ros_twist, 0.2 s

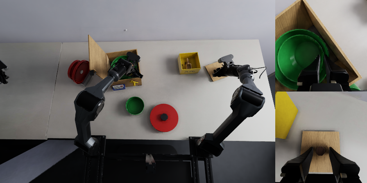R 462 -459 30, 47 17 -87, 34 -94 0, 43. L 425 87 99, 36 -12 -93, -45 -89 -6, 11. Camera -1 1 1031, 30 5 -95, 1 -100 -5

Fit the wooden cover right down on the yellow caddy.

right_twist: {linear: {x: 0.000, y: 0.000, z: 0.000}, angular: {x: -0.01, y: 0.00, z: -0.02}}
right_gripper: {position: 0.000}
left_twist: {linear: {x: 0.000, y: 0.000, z: 0.000}, angular: {x: 0.00, y: 0.00, z: 0.00}}
left_gripper: {position: 0.011}
